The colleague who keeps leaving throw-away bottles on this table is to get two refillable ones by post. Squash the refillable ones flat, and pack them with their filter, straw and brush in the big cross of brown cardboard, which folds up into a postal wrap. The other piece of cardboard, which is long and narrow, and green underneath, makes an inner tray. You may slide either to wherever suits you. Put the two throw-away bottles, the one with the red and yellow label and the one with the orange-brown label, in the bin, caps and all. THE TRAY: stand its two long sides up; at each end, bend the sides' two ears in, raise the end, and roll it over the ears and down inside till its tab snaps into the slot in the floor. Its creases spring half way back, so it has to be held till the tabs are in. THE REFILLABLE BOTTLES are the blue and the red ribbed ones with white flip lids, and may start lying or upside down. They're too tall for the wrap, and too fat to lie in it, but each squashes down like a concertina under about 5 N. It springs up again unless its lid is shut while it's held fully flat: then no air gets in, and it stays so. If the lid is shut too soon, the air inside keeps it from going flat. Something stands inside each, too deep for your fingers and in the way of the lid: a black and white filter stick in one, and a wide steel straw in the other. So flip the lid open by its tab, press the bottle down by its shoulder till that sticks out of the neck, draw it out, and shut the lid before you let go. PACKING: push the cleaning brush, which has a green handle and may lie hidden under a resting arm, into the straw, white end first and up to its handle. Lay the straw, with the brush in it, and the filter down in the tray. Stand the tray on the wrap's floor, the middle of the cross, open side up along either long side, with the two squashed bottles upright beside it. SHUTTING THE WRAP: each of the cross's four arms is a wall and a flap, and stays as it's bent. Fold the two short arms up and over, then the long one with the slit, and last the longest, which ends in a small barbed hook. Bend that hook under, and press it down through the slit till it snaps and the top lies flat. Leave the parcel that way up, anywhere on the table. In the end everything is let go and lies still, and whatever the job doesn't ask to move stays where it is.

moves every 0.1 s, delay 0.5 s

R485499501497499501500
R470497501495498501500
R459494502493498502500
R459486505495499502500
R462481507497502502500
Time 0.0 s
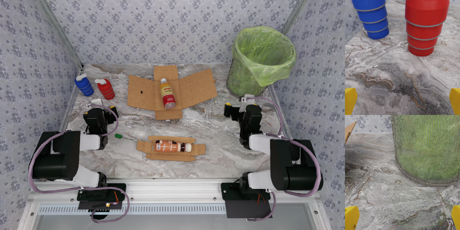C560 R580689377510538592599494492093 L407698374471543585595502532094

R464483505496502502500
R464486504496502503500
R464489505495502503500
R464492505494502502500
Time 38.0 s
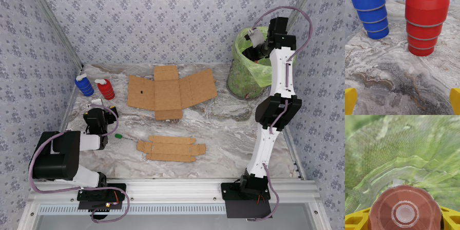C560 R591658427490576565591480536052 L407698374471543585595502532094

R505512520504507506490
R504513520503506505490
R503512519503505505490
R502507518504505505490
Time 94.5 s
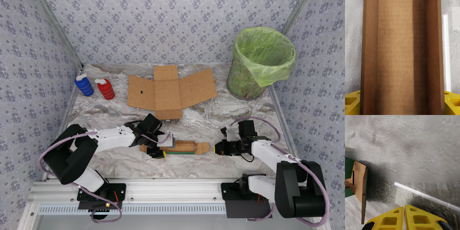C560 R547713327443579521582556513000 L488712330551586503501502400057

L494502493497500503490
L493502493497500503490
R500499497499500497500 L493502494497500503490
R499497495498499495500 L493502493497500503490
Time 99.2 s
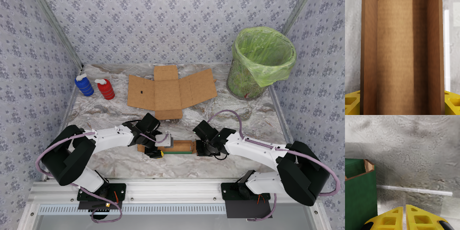C560 R532710325481596520598519504002 L484712330548588503502502400057

R497489507506492518505 L504502494
R500488505505492522505 L505502494
R500487505505491523505 L505502494
R496487504506491517500 L504502494
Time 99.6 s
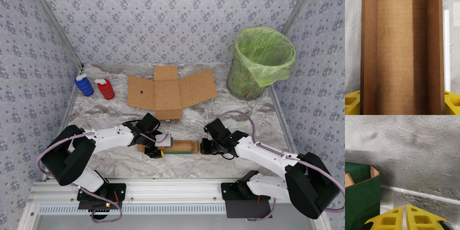C560 R534709327465591522594534506002 L484712330548588503502502400057

R493488503506492511500 L504502494
R493490502505494506500 L504502494
R495493503505496503500 L505502494
R498495503504498501500 L505502494
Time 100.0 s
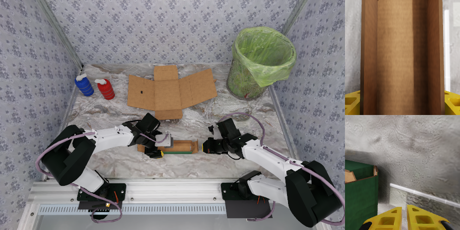C560 R535708327448583521586551509005 L484712330548588503502502400057

R499496504504499501500 L504502494
R500496503503499500500 L504502494
R500497502 L505502494
L505502494
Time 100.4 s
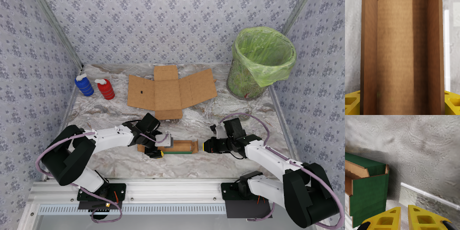C560 R534707327440578519580558514006 L484712330548588503502502400057

L504502494
L504502494
R495495502500501501505 L504502494
R490492503499501502505 L504502494
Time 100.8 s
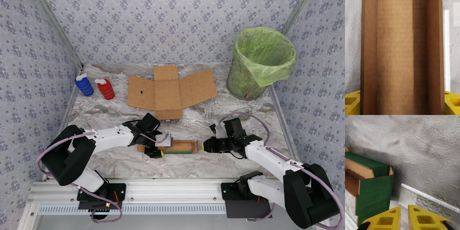C560 R533706328439577521579559517006 L484712330548588503502502400057

R486490504499502502510 L504502494
R482489506499502502508 L505502494
R480488509500503501511 L504502494
R479489512501504500507 L504502494
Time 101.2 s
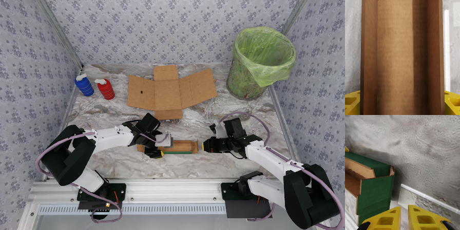C560 R533706328439576521579558518008 L484712330548588503502502400057

R480493514501505498509 L505502494
R481497514501506497506 L504502494
R486498515501507497500 L505502494
R488498515501507496500 L505502494
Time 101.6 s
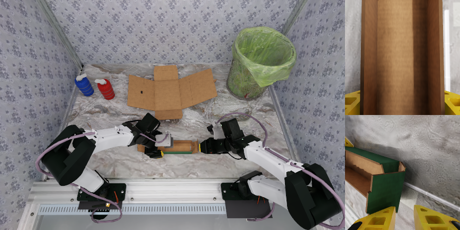C560 R529704326437576517577560519021 L484712330548588503502502400057

R490499515501508495500 L504502494
R488500515502507495500 L504502494
R489502514502506495500 L505502494
R493506513502507492500 L505502494
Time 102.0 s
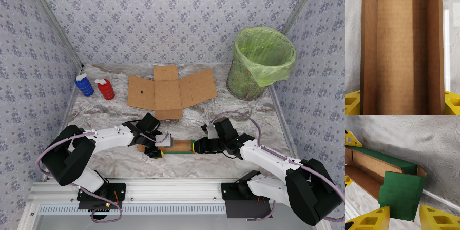C560 R523704326438576517578559520029 L484712330548588503502502400057

R494505512502508489500 L504502494
R493504512502508487500 L504502494
R496503512501508489500 L504502494
R500502511501508492500 L504502494
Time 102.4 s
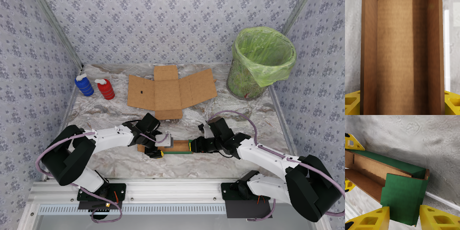C560 R520704327440578518580557518029 L484712330548588503502502400057

R502501510501507495500 L505502494
R501501510501506496500 L505502494
R501501509500505496500 L505502494
R501501509501505496500 L504502494
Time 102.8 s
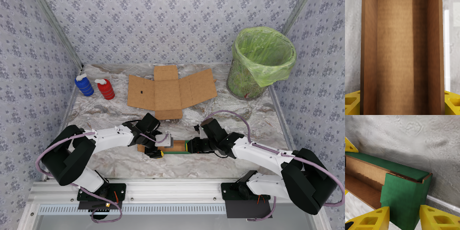C560 R518705327448583520585549517029 L484712330548588503502502400057

R501501509501505497500 L504502494
R501501508502504498500 L504502494
R501501508502503498500 L504502494
R501501507502502498500 L504502494
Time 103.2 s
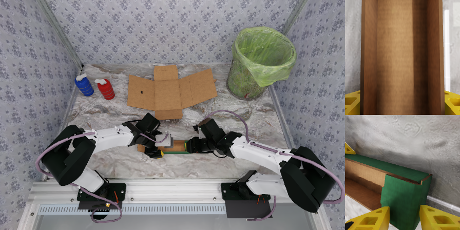C560 R518705327449584520586548516029 L484712330548588503502502400057

R501500506502502498500 L504502494
R501500506502502499500 L504502494
R501500506502502499500 L504502494
R501503505502503493500 L504502494
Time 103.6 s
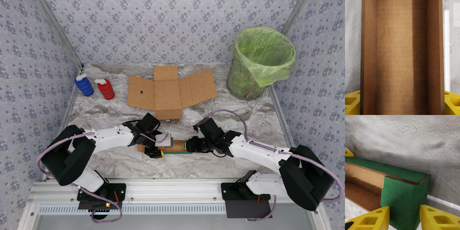C560 R518705328451585520587547513029 L484712330548588503503502400057

R501505504502505487500 L504502494
R502507503502506483500 L504502494
R502509502502507482500 L504502493
R504509500500506482495 L504502493
R505508499499506483495 L504502493
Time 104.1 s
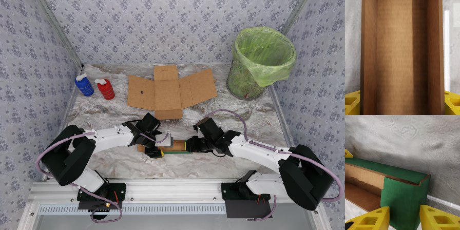C560 R518705328452585521588546513029 L484712330548588503503502400057

R506508497498506484491 L504502493
R505508496498506485493 L504502493
R506507495498505486488 L504502493
R506506495498505487491 L504502493
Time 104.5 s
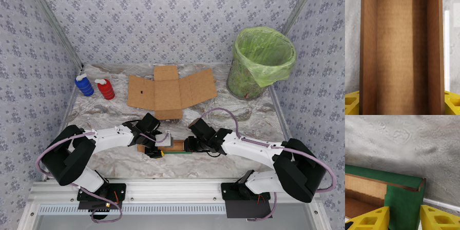C560 R518707329470592525596528510028 L484712330548588503503502400057

R505506494497504488489 L504502493
R505505494497504488493 L504502493
R503504493497503492500 L504502494
R503504493497503496500 L504502494
